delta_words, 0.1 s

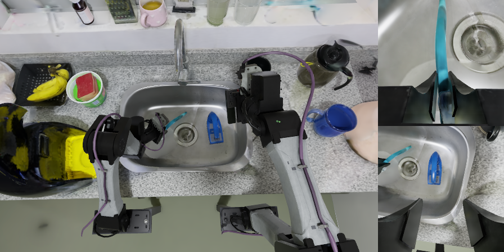R 159 624 266, -12 77 62, 98 0 19, 66. L -127 966 307, 62 55 57, 68 -1 -73, 17. Camera 1001, -1 95 32, 100 1 0

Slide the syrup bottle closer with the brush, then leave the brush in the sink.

R right 0 tipaway 0 open 1 L left 1 down 1 near 1 open 35
